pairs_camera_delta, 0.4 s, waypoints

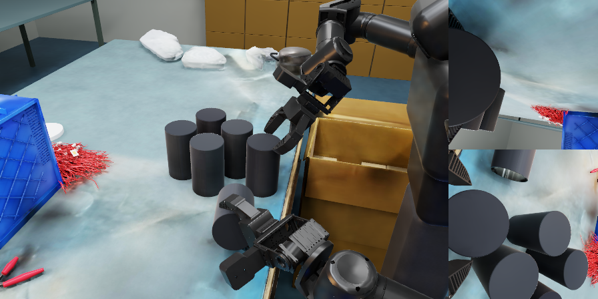R 116 -9 1006, -62 70 35, -12 -52 84, 94. L 12 160 857, -51 -4 86, -39 -88 -27, 88. Camera 663, -1 -85 -53

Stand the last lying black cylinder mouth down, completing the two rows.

R: position x=+3 y=-3 z=+1 rotation rx=+0.2 ry=+0.5 rz=-0.9 grip=+1 | L: position x=+1 y=-20 z=+11 rotation rx=-6.9 ry=+5.3 rz=+15.9 grip=-12
